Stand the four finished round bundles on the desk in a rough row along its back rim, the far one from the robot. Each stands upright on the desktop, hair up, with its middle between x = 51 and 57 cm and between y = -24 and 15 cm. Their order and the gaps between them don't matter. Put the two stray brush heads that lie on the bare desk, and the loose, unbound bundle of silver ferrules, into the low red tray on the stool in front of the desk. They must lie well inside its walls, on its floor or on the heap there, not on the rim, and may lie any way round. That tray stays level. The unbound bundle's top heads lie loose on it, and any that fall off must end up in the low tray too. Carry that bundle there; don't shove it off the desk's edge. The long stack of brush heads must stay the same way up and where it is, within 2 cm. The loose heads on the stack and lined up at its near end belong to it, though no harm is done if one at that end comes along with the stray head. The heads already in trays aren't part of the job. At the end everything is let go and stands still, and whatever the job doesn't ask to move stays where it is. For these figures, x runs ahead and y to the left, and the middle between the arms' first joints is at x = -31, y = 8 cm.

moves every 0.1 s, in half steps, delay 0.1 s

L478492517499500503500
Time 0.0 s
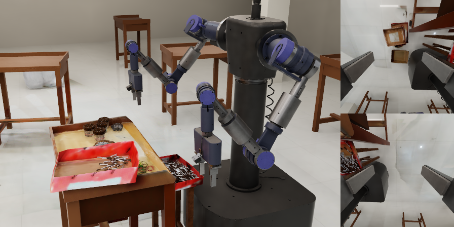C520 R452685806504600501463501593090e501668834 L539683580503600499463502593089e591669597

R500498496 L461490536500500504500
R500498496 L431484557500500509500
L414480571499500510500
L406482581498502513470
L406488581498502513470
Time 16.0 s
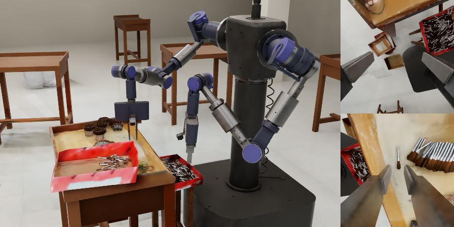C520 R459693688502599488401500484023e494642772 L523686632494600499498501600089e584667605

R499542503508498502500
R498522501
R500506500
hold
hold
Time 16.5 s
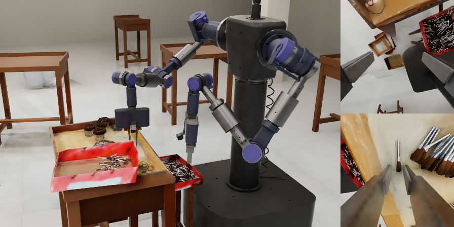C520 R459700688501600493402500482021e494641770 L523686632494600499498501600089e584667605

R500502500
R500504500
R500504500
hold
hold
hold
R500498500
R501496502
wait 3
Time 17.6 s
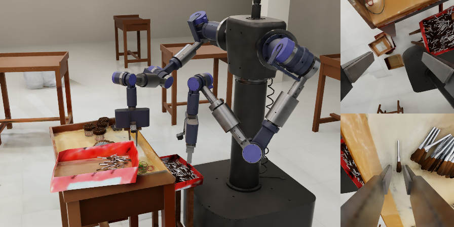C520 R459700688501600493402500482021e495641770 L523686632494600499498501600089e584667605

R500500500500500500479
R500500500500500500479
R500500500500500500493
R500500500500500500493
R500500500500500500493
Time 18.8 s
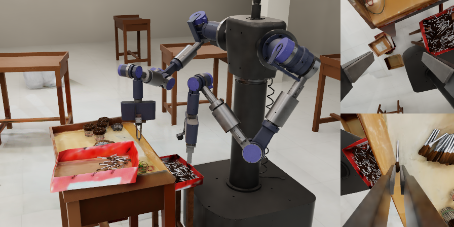C520 R468691692500600493400499492008e499645771 L523686632494600499498500600089e584667605

R616516538499530498493
R615524536499532498493
R602552534502530499493
R588576531502526499493
R559600524500518500493e548548553
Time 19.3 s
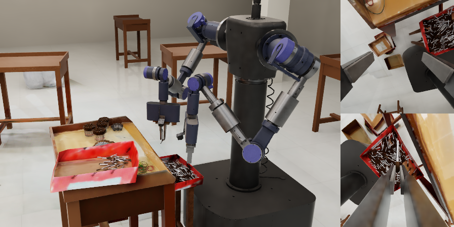C520 R496698701498600494402500520008e517661779 L523686632494600499498500600089e584667605

R535614517500512500493e529540555
R517622513502510499493
R512622509502510499493
R509614508500508500493
R508608509500508500493
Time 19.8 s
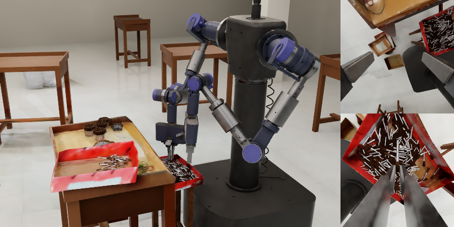C520 R504728704498600494405500531008e527669790 L523686632494600499498500600089e584667605

R506578506e499508519
R504552503e491504512
R498524501
R498508501
hold
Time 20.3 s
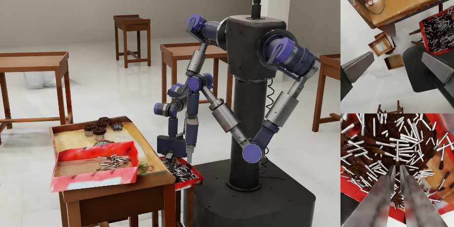C520 R504743705497600494406500534008e528671794 L523686632494600499498500600089e584667605

hold
hold
R500498500500500500517
R500498500500500500517
R500500500500500500508
hold
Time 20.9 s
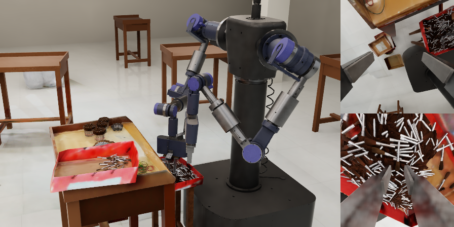C520 R504743705497600494406500534024e528671794 L523686632494600499498500600089e584667605

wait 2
R500470500
R498442501
R490408503494512506540
R484386509488522511540
R480380514487526514532
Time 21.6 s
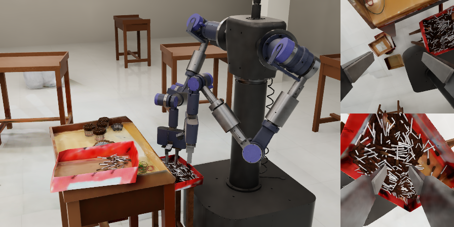C520 R503728705494599491408498539052e527671793 L523686632494600499498500600089e584667605

R478380517488528516511e489500504
R477378515487530517500e484496495
R476378514487528517500
R473380513487530517500
R470380512485530518500
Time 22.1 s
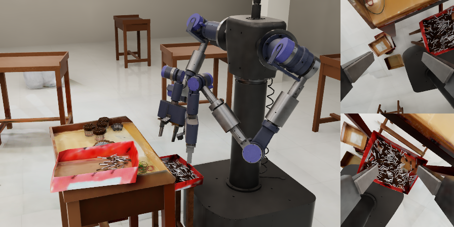C520 R497697710476596484423492563073e525670793 L523686632494600499498500600089e584667605

R448392509483532519500
R423404506483534519500
R398436502488530516500e439476489
R383462500489524513500e432478502
R373486498491520512500
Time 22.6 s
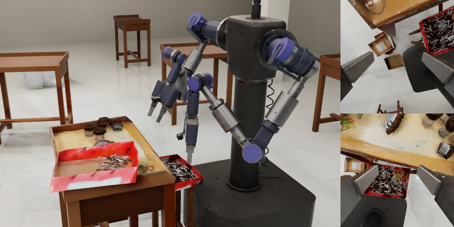C520 R478673711457588481446491584073e517665787 L523686632494600499498500600089e584667605

R374498496491520512500
R374504496492520511500
R374502496492520509500
R374502496490520510500
R374502496491520512500
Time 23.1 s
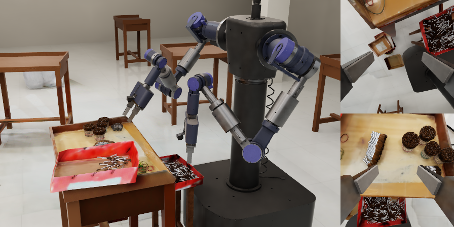C520 R446673709445582483463495593073e505662789 L523686632494600499498500600089e584667605

R374504496492518511500
R374502496492518509500
R398500498493516508500
R421500499495512507500
R460500498497506504500
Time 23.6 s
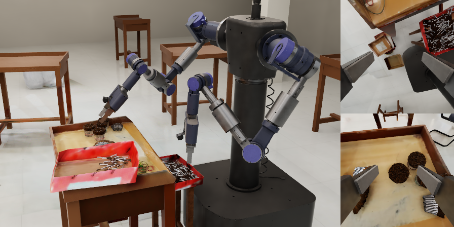C520 R416674708436575486478499598073e497657789 L523686632494600499498500600089e584667605

R488500500
hold
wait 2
R503520501500506500505
R505542502500510500505
R508558502502512499500
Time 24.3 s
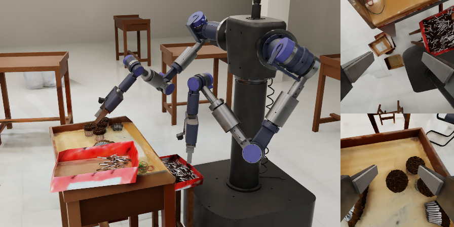C520 R412676709434574489483500599077e496656788 L523686632494600499498500600089e584667605

R506568503502512499500
R504562500
R503554501
R501528502
R500508500
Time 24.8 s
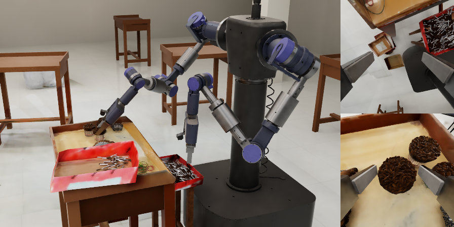C520 R413691709434575494489499599078e501659789 L523686632494600499498500600089e584667605

hold
hold
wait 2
R500500500500500500460
R500500500500500500460
R498500501500500500460
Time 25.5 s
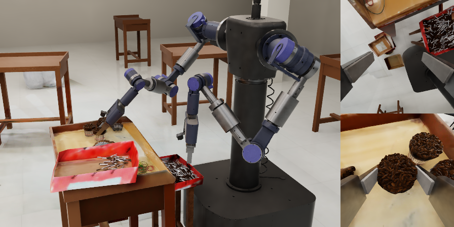C520 R413692709434575494489499599057e501659789 L523686632494600499498500600089e584667605

R500500500500500500460
R501502502501500502460
R500500500500500500460
hold
hold
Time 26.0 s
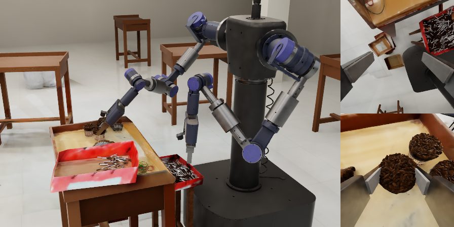C520 R413692709434575494490499599053e500659789 L523686632494600499498500600089e584667605

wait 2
R498480497
R494458494
R468462451498476501490
R443476411500452500490
R429488395500446500490
R425490391498446501490
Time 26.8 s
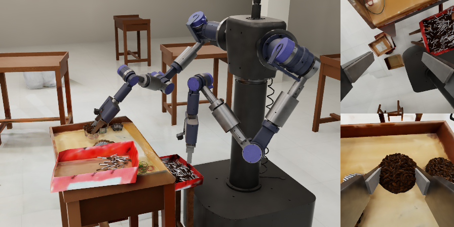C520 R406686696437575479466498594053e494653785 L523686632494600499498500600089e584667605

R426492390498444501490
R425490391497446499490
R446508420497464499490
R464524449497478499490
R485532474498488501490
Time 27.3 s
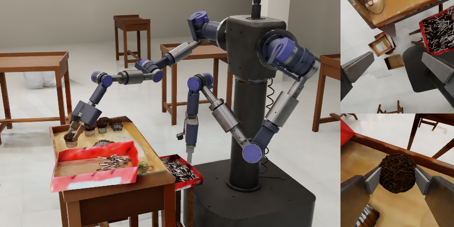C520 R388687672452575454430498571053e481635777 L523686632494600499498500600089e584667605

R498524492e511496487
R502512499e511502491
R503506501
hold
hold
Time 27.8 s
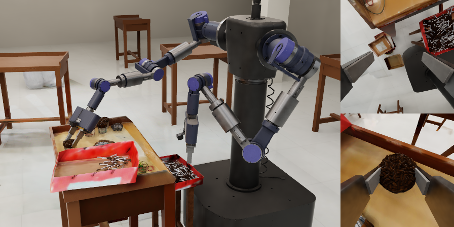C520 R387692670454574452427499569053e482632774 L523686632494600499498500600089e584667605

R499500498500500500519
R500500500500500500519
R502500499500500500513
hold
hold
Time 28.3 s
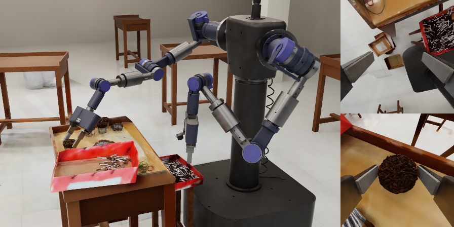C520 R387691670453574452427499569071e481632774 L523686632494600499498500600089e584667605

hold
R500476500
R500454500
R505438520
R509430541
R518462581500498500500
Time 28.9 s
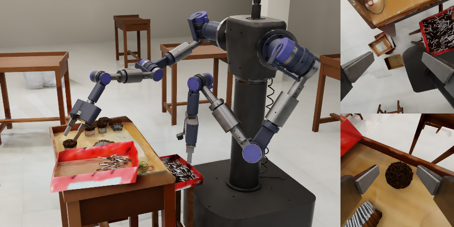C520 R389681671454574451427499568071e482635777 L523686632494600499498500600089e584667605

R527494613499496498500
R531516629501496497500e529588589
R531510627502494499500e533576587
R532512626
R531510625500496500500
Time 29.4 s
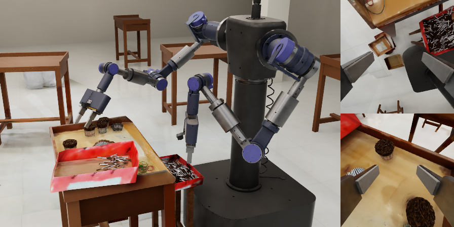C520 R396678700456574450424499565071e486653798 L523686632494600499498500600089e584667605

R525510601500494500500
R519508579
R511504540
R502502512
hold
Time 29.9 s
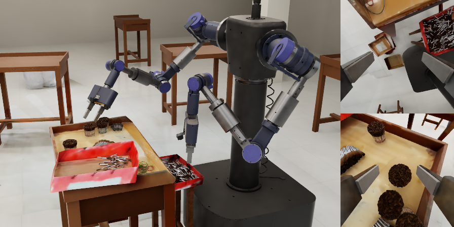C520 R401680720457575449423499563071e490661814 L523686632494600499498500600089e584667605

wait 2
R493514499500498500504
R487530498
R490538499
R496540500
R500540500
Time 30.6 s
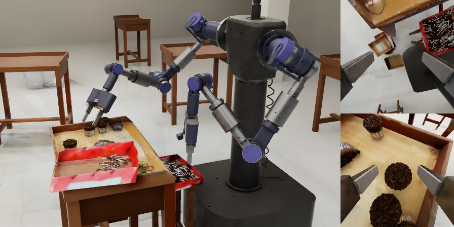C520 R399685720458574448422499563075e491662815 L523686632494600499498500600089e584667605

R500540500
R500524500
R502506499
hold
hold
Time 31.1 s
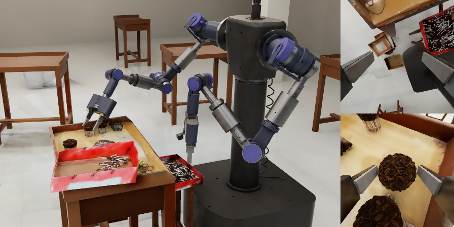C520 R399692720458575449422499563075e493663816 L523686632494600499498500600089e584667605

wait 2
R500500500500500500460
R500502500500500500460
R500500500500500500460
R500500500500500500460
R500502500500500500460
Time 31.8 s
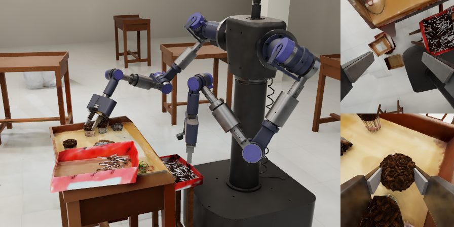C520 R399692720458575449422499563050e493663816 L523686632494600499498500600089e584667605

R500500500500500500460
R499480498
R497462495
R476464458500490500490
R459474422500482500490
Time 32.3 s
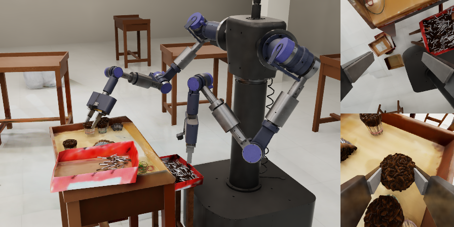C520 R398688718459575448421499561050e490660813 L523686632494600499498500600089e584667605

R447480401497478499490
R446488395497478499490
R446492395498478501490
R447492394498478501490
R465510430499488498490
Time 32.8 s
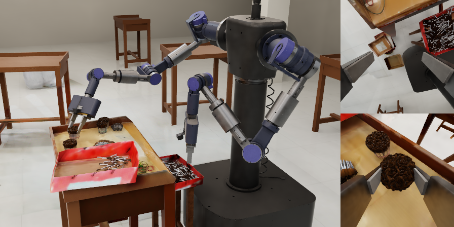C520 R385686694471575441410500544050e477643795 L523686632494600499498500600089e584667605

R484526468500496500490
R496532489
R501526497
R500512500
hold
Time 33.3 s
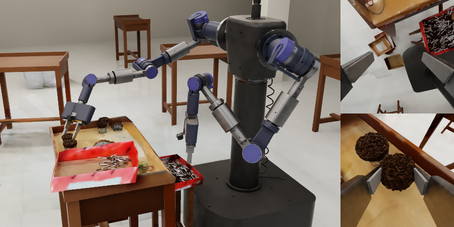C520 R381692687473575440408499540050e473633787 L523686632494600499498500600089e584667605

hold
hold
R500500500500500500518
R500500500500500500518
R500500500499500498513
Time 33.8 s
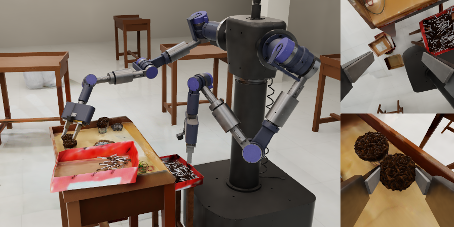C520 R381692687473575439408499540061e473633787 L523686632494600499498500600089e584667605

hold
hold
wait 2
R500476500
R502452499
R514438520
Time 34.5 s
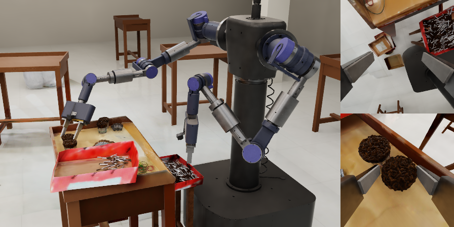C520 R382689686474575439408501540067e473634788 L523686632494600499498500600089e584667605

R528434542501498502500
R552468576501496502500
R569498599500494500500
R576518611502494499500e551588586
R575512609502494499500e552576583
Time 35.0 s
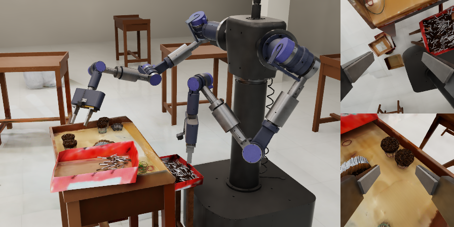C520 R394678702475574438407499537067e478647802 L523686632494600499498500600089e584667605

R577512608502494499500
R577510608
R562510589500496500500
R546510570
R525506536
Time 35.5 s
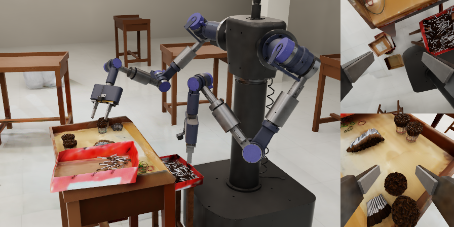C520 R412680727478574437405499532067e490662823 L523686632494600499498500600089e584667605

R506500510
hold
hold
R498516497
R498532492501498497500
R497536495
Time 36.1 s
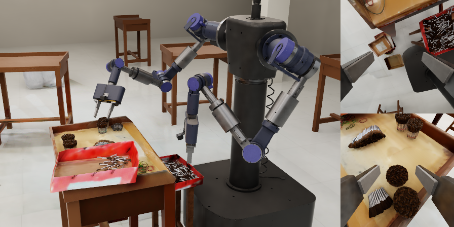C520 R414682730478574437405500532067e492664826 L523686632494600499498500600089e584667605

R500536496
R499536498
R500538500
R500522500
R503506501
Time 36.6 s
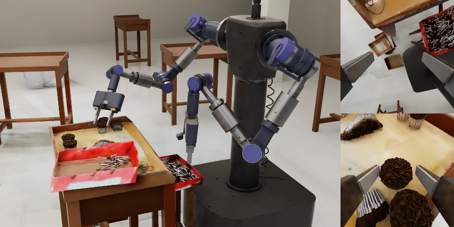C520 R413691729479575437405500532067e494665826 L523686632494600499498500600089e584667605

R501502502
hold
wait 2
R500500500500500500460
R500500500500500500460
R500500500500500500460
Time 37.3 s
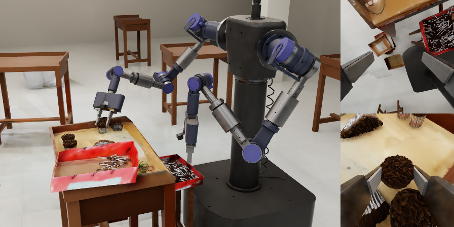C520 R414692729479575437405500532048e495665827 L523686632494600499498500600089e584667605

R500500500500500500460
R500500500500500500460
R500500500500500500460
R496478497
R493458495
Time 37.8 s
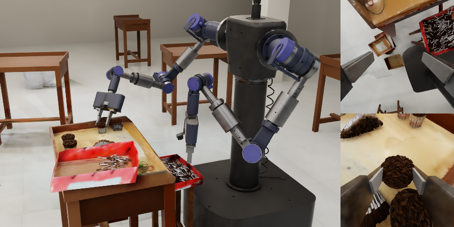C520 R414691729480575437405500531046e494665825 L523686632494600499498500600089e584667605

R451462466499506503490
R411476440498512501490
R393482427500516500490
R392490426500514500490
R392490423498514501490
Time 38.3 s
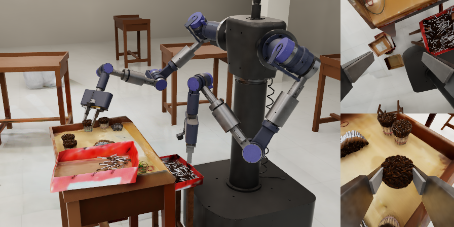C520 R395686718474575439408500540046e484656813 L523686632494600499498500600089e584667605

R391490424498514501490
R420508444500510500490
R449528462500506500490
R479532482
R495528496
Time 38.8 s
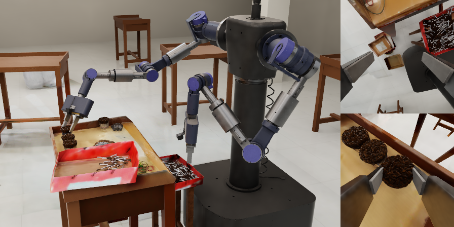C520 R375690704469575442412500548046e473640797 L523686632494600499498500600089e584667605

R499512498
R500504500
hold
hold
R500500500500500500517
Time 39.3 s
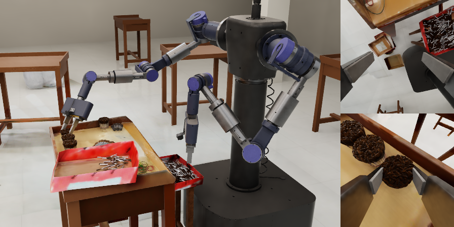C520 R374692704468575442412500548046e473639796 L523686632494600499498500600089e584667605

R500500500500500500517
R500500500500500500513
hold
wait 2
R500476500
R500450500
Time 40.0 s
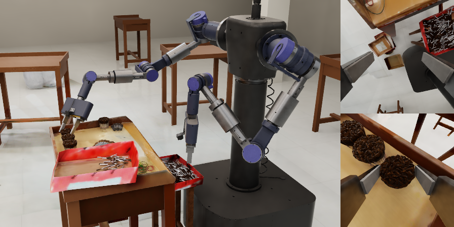C520 R375691704468575442412500548062e473640797 L523686632494600499498500600089e584667605

R518436520501490502500
R537434541500480500500
R562466573500466500508
R583494594500454500508
R591512605500446500500
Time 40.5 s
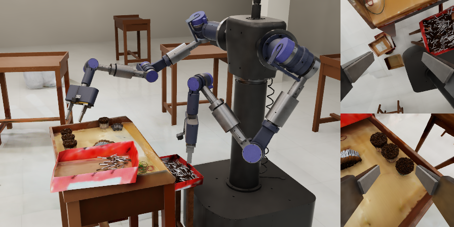C520 R385678713480574436404499529069e473643805 L523686632494600499498500600089e584667605

R590508603500440500500
R588508604500440500500
R588506604499442498500e496504550
R572506583501452497500e496500534
R556502563502464499500
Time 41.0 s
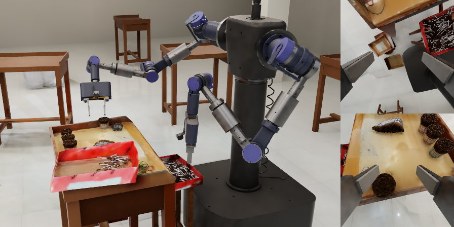C520 R409680739516574435403499475070e473647822 L523686632494600499498500600089e584667605

R528502533500482500500
R505500509
hold
hold
hold
